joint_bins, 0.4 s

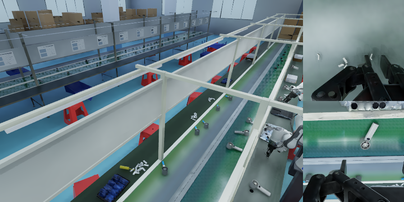R joints -4 -62 -7 -161 -2 125 -8, 345 -273 393, 45 1 -89, 2 100 2, 88. L joints -5 -2 22 -170 -1 168 30, 304 312 38, -1 0 -100, 23 97 -1, 23. Camera 415 2119 1449, 54 -68 -49, -78 -62 0

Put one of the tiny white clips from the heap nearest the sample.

128 128 128 128 128 128 128 255 125 132 128 129 119 131 134 64
